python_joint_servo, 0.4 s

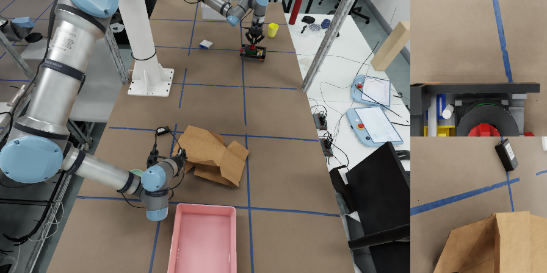R joints 54 -111 77 32 131 -78, 287 -627 117, 21 67 -71, 22 67 71, 4. L joints -55 -130 -72 -99 -126 55, 661 317 98, -1 1 -100, -98 19 1, 11. Camera 413 -1115 1010, -4 57 -82, 100 6 0
right.servo_j([0.944, -1.938, 1.349, 0.564, 2.286, -1.366])
right.gripper.move(0.004)
left.servo_j([-0.966, -2.278, -1.258, -1.722, -2.196, 0.962])
left.gripper.move(0.011)

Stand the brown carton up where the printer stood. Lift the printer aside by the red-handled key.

right.gripper.move(0.000)
left.servo_j([-0.961, -2.278, -1.232, -1.765, -2.189, 0.948])
left.gripper.move(0.032)
